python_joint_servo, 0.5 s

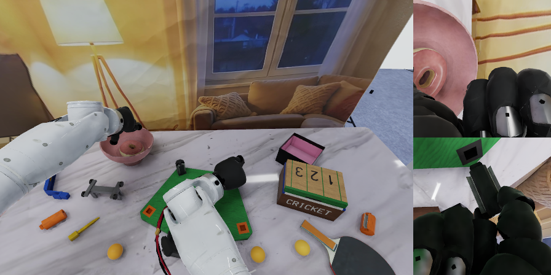R joints -68 -114 75 -46 -30 50 -64, 558 -85 89, 72 1 -70, -2 100 0, 29, tips -57 -110 191, -45 -149 201, -50 -116 104, -25 -109 113, -14 -106 107. L joints 33 -60 -31 -49 107 -28 -10, 699 325 161, 32 56 -76, 87 -49 0, 86, tips -54 87 212, -40 192 217, -23 116 122, -2 110 119, 11 106 111. Camera 164 -9 619, 72 1 -69, 0 -100 -2
right.servo_j([-1.187, -1.995, 1.308, -0.809, -0.532, 0.879, -1.118])
right.gripper.move(0.029)
right.move_thumb(-0.057, -0.110, 0.191)
right.move_index(-0.045, -0.149, 0.201)
right.move_middle(-0.050, -0.116, 0.104)
right.move_ring(-0.025, -0.109, 0.113)
right.move_little(-0.014, -0.106, 0.107)
left.servo_j([0.574, -1.049, -0.546, -0.863, 1.867, -0.495, -0.174])
left.gripper.move(0.086)
left.move_thumb(-0.054, 0.087, 0.212)
left.move_index(-0.040, 0.192, 0.217)
left.move_middle(-0.023, 0.116, 0.122)
left.move_ring(-0.002, 0.110, 0.119)
left.move_little(0.011, 0.106, 0.111)

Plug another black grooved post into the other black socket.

right.servo_j([-1.127, -1.994, 1.287, -0.705, -0.407, 0.864, -1.209])
right.gripper.move(0.000)
left.gripper.move(0.087)
left.move_thumb(-0.053, 0.087, 0.212)
left.move_index(-0.040, 0.192, 0.218)
